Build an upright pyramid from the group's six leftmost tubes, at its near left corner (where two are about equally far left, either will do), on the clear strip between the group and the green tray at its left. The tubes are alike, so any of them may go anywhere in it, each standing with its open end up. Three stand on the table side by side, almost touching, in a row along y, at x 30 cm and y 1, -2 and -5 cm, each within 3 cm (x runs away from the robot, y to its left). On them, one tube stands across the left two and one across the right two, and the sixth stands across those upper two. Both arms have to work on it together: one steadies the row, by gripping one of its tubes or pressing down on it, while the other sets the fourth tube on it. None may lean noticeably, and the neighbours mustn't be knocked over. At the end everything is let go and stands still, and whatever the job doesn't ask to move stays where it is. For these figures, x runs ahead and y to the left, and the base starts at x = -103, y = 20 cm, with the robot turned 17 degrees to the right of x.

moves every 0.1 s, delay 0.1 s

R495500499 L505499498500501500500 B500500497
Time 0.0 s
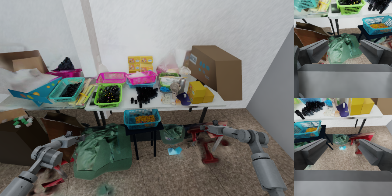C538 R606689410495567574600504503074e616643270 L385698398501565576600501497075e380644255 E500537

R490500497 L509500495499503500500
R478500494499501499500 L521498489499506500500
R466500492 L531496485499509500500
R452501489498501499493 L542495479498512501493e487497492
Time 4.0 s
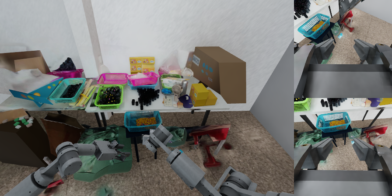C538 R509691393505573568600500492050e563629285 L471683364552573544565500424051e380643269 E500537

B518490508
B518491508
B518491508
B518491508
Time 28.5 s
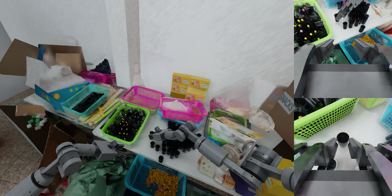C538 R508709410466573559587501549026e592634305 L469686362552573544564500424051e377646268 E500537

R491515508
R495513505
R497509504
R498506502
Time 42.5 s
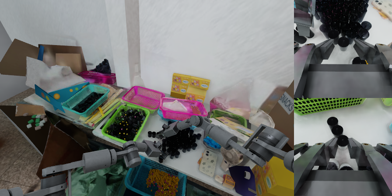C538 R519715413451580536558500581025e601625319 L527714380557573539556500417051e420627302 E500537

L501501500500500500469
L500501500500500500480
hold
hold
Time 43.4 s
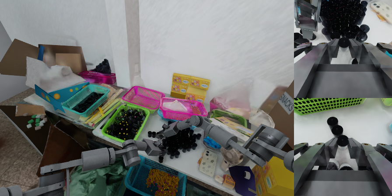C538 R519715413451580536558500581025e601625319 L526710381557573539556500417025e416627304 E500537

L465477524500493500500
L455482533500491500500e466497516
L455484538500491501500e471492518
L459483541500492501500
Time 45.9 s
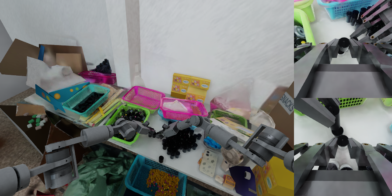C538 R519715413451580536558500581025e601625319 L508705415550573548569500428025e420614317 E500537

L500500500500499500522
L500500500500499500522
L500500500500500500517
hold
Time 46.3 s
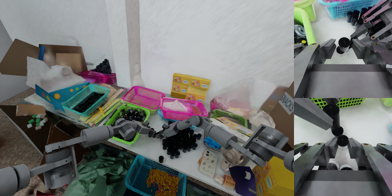C538 R519715413451580536558500581025e601625319 L508705415549573548570500429044e419614317 E500537

L498495498
L496491496
R500500500500500500522 L490483489
R500500500500500500522 L487475483501501500500
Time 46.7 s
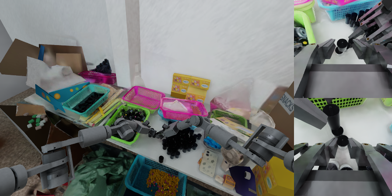C538 R519715413451580536558500581027e601625319 L508701413550572548570499429045e413617317 E500537

R500500500500500500517 L486482466502504499500e447518494
R500500500500500500505 L487490450502506498500e447524484
R502494499 L487495446503506498500
R503489498 L490495445502506497500
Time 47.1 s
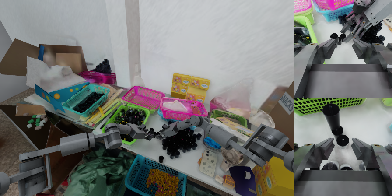C538 R519714412451580535558500581045e602625319 L504693396555570546565500424045e393625313 E500537

R508480491 L492495451502506498500
R511470485 L492497458502504498500
R515480465501498501500 L494497467501503498500
R514490447502497503500 L496498474500503499500
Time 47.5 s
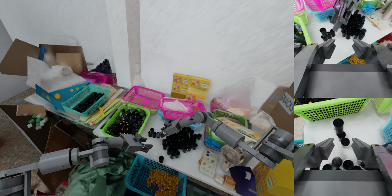C538 R521703407449579536558500582045e612627316 L501690376561566544558500419045e380632302 E500537

R515497439502497502500e542524453 L497499483
R515497439502497502500e537520451 L498499490500501499500
R514497439502497503500 L499500495
R513497440501497502500 L500500499
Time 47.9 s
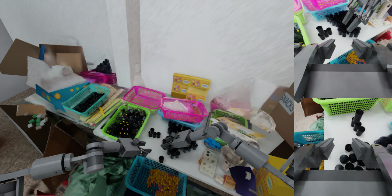C538 R527701381444575535554500584045e630635299 L499690370563566542556500417045e376634299 E500537

R511498448501498502500
R510498455502498502500
R501508476
R491518496
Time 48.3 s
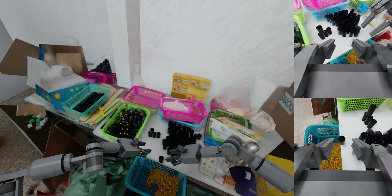C538 R531701361441573535551500586045e642638284 L499690369563566542556500417045e376634299 E500537

R490514502
R492507503
R497503502
hold
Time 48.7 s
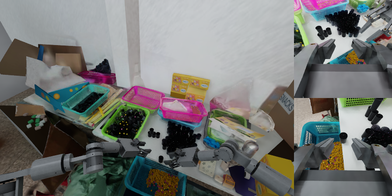C538 R528705361441573535551500586045e639639283 L499690369563565542556500417045e376634299 E500537

hold
hold
R496504503
R494507506
R489512509
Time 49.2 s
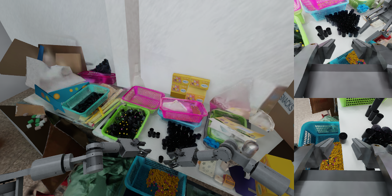C538 R528707362441573535551500586045e638639284 L499690369563565542556500417045e376634299 E500537

R486517510
R487515508
R489512506
R493508504
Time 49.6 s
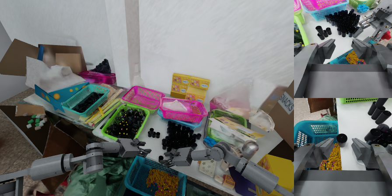C538 R523713365442573535551500586045e632641286 L499690369563565542556500417045e376634299 E500537

R496504502
R498502501500500500475
R499501500500500500475
R500501500500500500483
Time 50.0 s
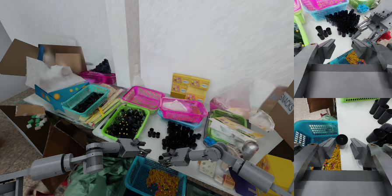C538 R521715366441573535551500586032e630641287 L499690369563565542556500417045e376634299 E500537

R500500500500500500495
R499500500500500500494
R499500500500500500494
R500500500500500500504
hold
R500495500
R500489500
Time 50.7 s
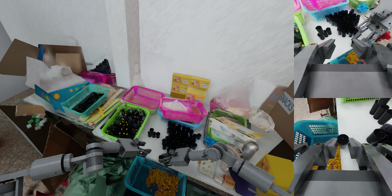C538 R521715366441573535551500586026e630641287 L499690369563565542556500417045e376634299 E500537

R500482509
R499476518
R498478537
R497483553
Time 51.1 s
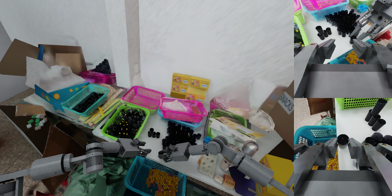C538 R520707371441573534551500586026e629639292 L499690369563565542556500417045e376634299 E500537

R496483558
R495483557
R496485549
R496486542
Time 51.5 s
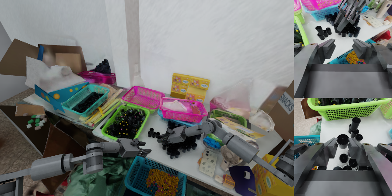C538 R520700396442573535551499586026e621632308 L499690369563565542556500417045e376634299 E500537

R495495532
R494503524
R496506514
R497506507
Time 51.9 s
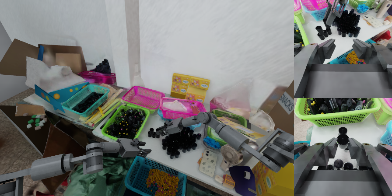C538 R518700408442573535551499586026e613627316 L499690369563565542556500417045e376634299 E500537

R498503503
hold
hold
hold
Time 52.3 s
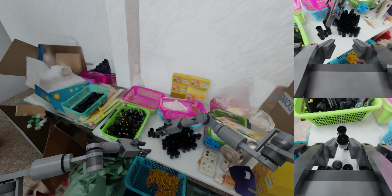C538 R518701409442573535551500586026e611627317 L499690369563565542556500417045e376634299 E500537

R498502503
R496504506
R495505507
R495506508
R496507505
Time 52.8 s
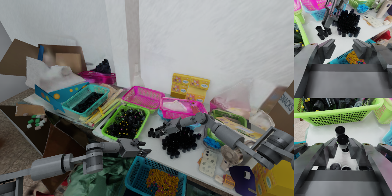C538 R516703412442573535551500586026e608626318 L499690369563565542556500417045e376634299 E500537

R497507502
R498504501
R499502501
hold
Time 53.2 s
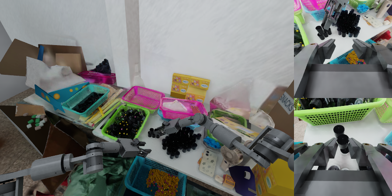C538 R515705413442573535551500586026e605625318 L499690369563565542556500417045e376634299 E500537

hold
hold
hold
R500500500500500500521
R500500500500500500521
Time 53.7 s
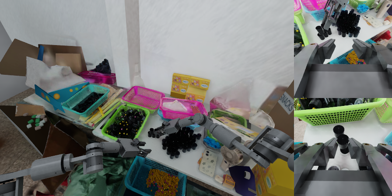C538 R515706413442573535551500586028e605625319 L499690369563565542556500417045e376634299 E500537

R500500500500500500516
hold
R503496499 L505503503
R505490497 L510506505500498500500
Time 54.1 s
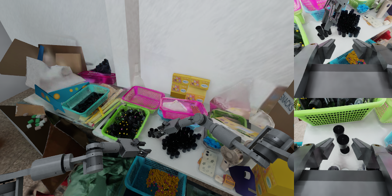C538 R515705413441573535551500586045e606625318 L499690370563565543557500418045e377634299 E500537

R513480493 L522512512500497500496
R520472489 L532517517500496500500
R533472482 L537518520501495500491
R542473476 L539519521501496500494
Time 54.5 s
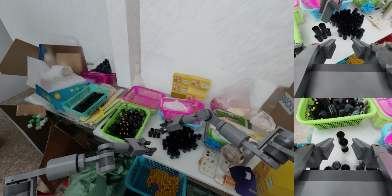C538 R520694409441572535551500586045e616626317 L509696376560566546561500421041e389635299 E500537

R542477478 L531519517
R538480480 L522518512
R530484484 L513513508
R523487488 L507508505
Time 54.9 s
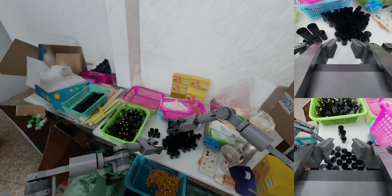C538 R537684401441573535551499586045e635626311 L520705383558565548563500422037e405633300 E500537

R516492492e512501491 L504504502
R509496495e505502494
R504498497 Le497497506
Le497497506
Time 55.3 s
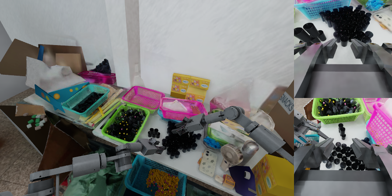C538 R542680397441573535551499586045e640626308 L522706383559565548563500422037e408632301 E500537

hold
hold
hold
hold
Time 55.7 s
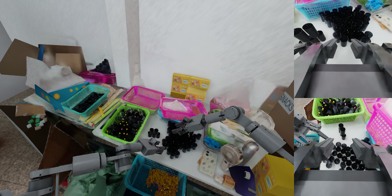C538 R542680397441573535551499586045e641626308 L522706384559565548563500422037e408631302 E500537

L503504503
L506508507
L508511509
L510513508
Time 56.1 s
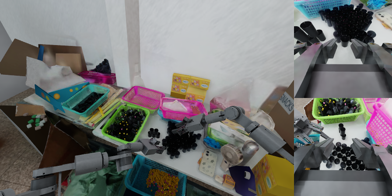C538 R542680397441573535551500586045e641626308 L523709386559565548563500422037e411630302 E500537

L510511507
L509509506
L507507504
L506505503
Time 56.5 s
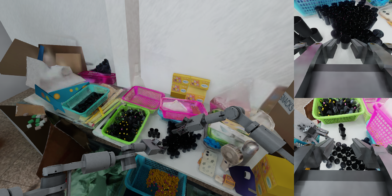C538 R542680397441573535551500586045e641626307 L527714388559565548563500422037e420626303 E500537

L504503503
L502502502
L501501501500499500484e501496505
L501500500500499500484e498496506
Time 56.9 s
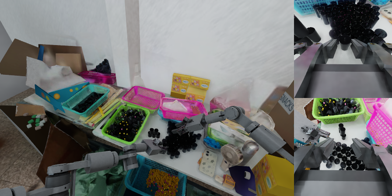C538 R542680397441573535551500586045e641626307 L528715389559565548564499423034e424624303 E500537

L499500501501501501490
L499500501500501500494
L500500501500500500494
L500500501500500500494
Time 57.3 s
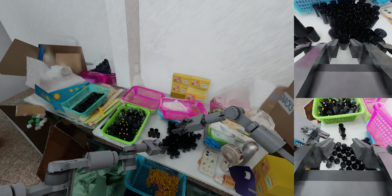C538 R542680397441573535551500586045e641626308 L529716389559566548563500423027e424623304 E500537

L500500500500500500504
hold
hold
hold
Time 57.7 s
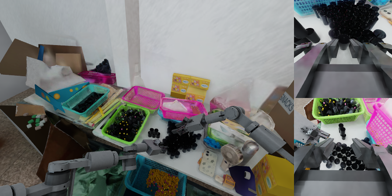C538 R542680397441573535551500586045e641626308 L529715389559565548563500422027e424623304 E500537

hold
hold
L500496498
L499491497
L494480499
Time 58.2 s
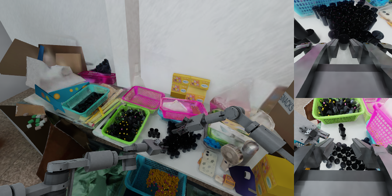C538 R542680397441573535551500586045e641626308 L529714388559565548563500422027e422624305 E500537

L489472501
L478469514
L469467525
L466465530
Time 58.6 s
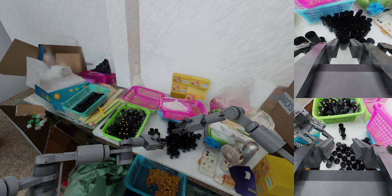C538 R542680397441573535551500586045e641626308 L523701391559565547563499422027e408623312 E500537

L466467530e463478529
L477476532
L486485536
L494496528
